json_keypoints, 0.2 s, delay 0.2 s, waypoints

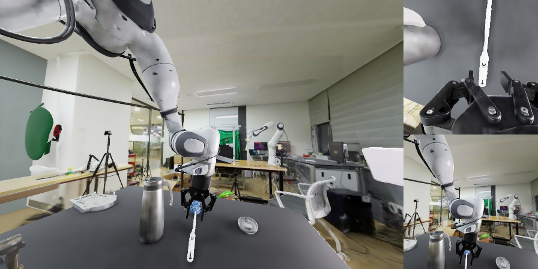R 506 -103 108, -5 17 -98, 41 -90 -17, 52. Camera 78 -322 382, 91 41 8, 41 -91 1
{"arm": {"points": [511.1, -123.8, 225.7, 491.0, -71.2, 113.8, 520.2, -135.8, 101.4]}}

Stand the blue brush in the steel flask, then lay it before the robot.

{"arm": {"points": [493.8, -127.1, 271.6, 470.7, -74.0, 160.7, 499.8, -137.1, 147.0]}}
